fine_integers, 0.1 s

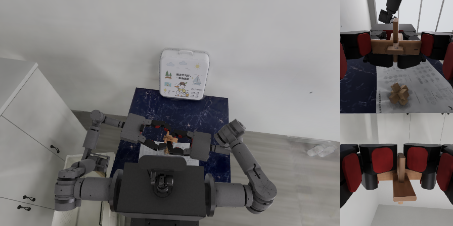R 381 10 154, 17 98 -6, -98 17 0, 1. L 371 -2 205, -20 -97 -13, -98 21 -5, 68. Camera -156 -29 1333, 54 2 -84, 4 -100 1
38090,992,15392,-11194,13394,10561,104,37093,-204,20524,11161,-14393,10370,6846

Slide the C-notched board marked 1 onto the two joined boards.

38172,816,15097,-11228,13432,10516,0,37064,-209,20531,11165,-14388,10366,5689
